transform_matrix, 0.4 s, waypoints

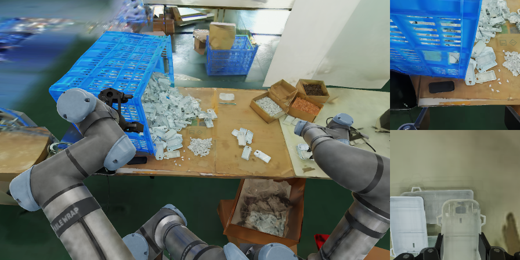R 554 -628 41, 0 0 -100, -100 1 0, 44. L 369 313 423, 47 0 -88, 1 -100 1, 88. Camera -61 47 982, 63 1 -78, 5 -100 2
right matrix: -0.005 -1.000 0.001 0.554 -1.000 0.005 0.000 -0.628 0.000 -0.001 -1.000 0.041; gripper: 0.044
left matrix: 0.882 0.011 0.472 0.369 0.013 -1.000 -0.002 0.313 0.472 0.008 -0.882 0.423; gripper: 0.088

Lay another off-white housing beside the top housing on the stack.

right matrix: 0.000 -1.000 0.002 0.555 -1.000 0.000 0.000 -0.628 0.000 -0.002 -1.000 0.029; gripper: 0.004
